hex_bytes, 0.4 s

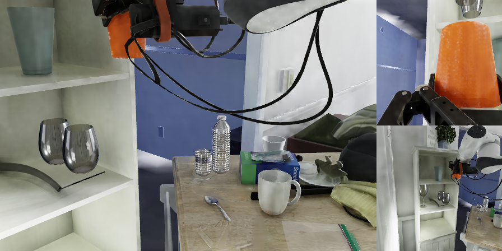R -112 3 699, -45 45 77, -86 0 -50, 75. Camera 544, 0 27 96, 100 0 0

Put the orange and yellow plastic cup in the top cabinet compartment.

7A28B5A408087FE80C9C7
